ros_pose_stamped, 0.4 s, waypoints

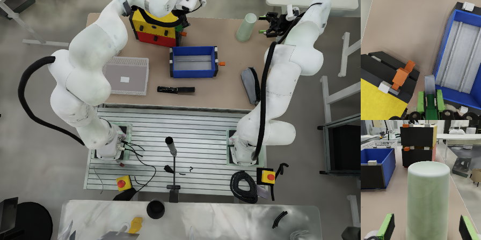R 643 -444 111, 3 99 -10, 100 -3 0, 81. L 510 -16 265, 9 -19 -98, -92 -40 -1, 13. Camera -173 -29 1164, 22 1 -98, 4 -100 0
right_pose: {position: {x: 0.6426, y: -0.4436, z: 0.1114}, orientation: {x: -0.532, y: -0.517, z: -0.481, w: 0.467}}
right_gripper: {position: 0.0815}
left_pose: {position: {x: 0.5104, y: -0.0163, z: 0.2647}, orientation: {x: 0.830, y: -0.547, z: 0.092, w: 0.057}}
left_gripper: {position: 0.0131}

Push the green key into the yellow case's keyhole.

right_pose: {position: {x: 0.6427, y: -0.4435, z: 0.1112}, orientation: {x: -0.531, y: -0.521, z: -0.477, w: 0.467}}
right_gripper: {position: 0.0808}
left_pose: {position: {x: 0.5469, y: 0.0196, z: 0.2857}, orientation: {x: 0.832, y: -0.545, z: 0.090, w: 0.057}}
left_gripper: {position: 0.0000}
